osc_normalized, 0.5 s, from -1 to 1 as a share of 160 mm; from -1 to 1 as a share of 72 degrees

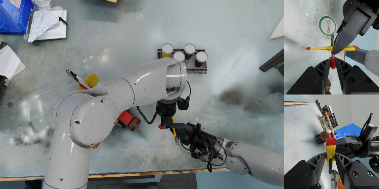R 305 -132 130, 49 85 -19, 42 -4 91, 24. L 312 -90 136, -42 0 -91, -91 0 42, 20. Camera 120 6 1026, 34 -2 -94, -5 -100 0

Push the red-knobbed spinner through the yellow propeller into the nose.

[-0.003, 0.009, 0.000, 0.000, 0.000, 0.000, 0.18, 0.001, 0.003, 0.000, 0.003, -0.001, 0.001, 1.00]
